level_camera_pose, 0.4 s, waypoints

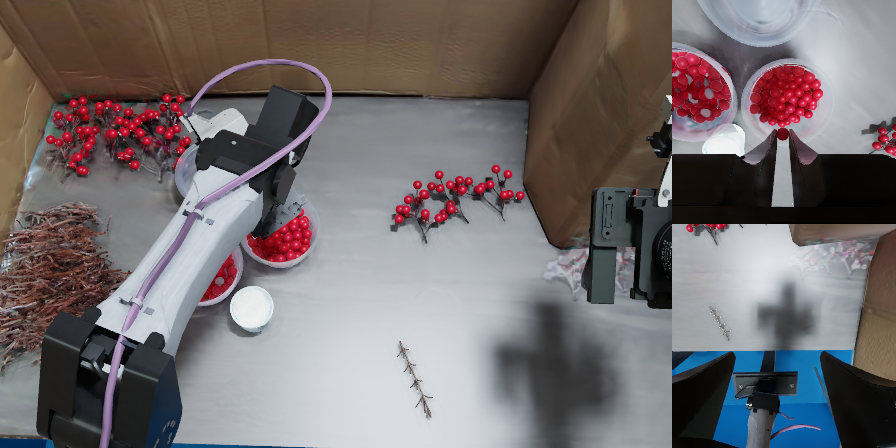R 299 575 202, 3 88 48, 100 -2 -3, 87. L -74 777 350, -15 92 35, 80 -10 59, 12. Camera 883, 2 91 41, 100 -2 0
R575644301503588548600498497087 L482694338485592535580490559012

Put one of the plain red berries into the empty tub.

L470690351494593536595494530000
